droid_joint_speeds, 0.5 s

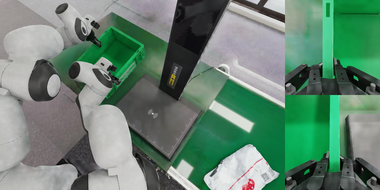R joints 43 57 17 -61 -54 129 37, 569 386 142, 56 1 -83, -1 -100 -2, 7. L joints 25 42 10 -82 -27 139 5, 685 652 166, 36 0 -93, -1 -100 0, 7. Camera 278 -47 878, 36 29 -89, 62 -78 0

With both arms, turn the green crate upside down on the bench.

[0.12, -0.02, -0.28, -0.04, -0.43, 0.23, 0.32, 1.00, 0.21, -0.20, -0.29, -0.24, -0.49, 0.41, 0.40, 1.00]
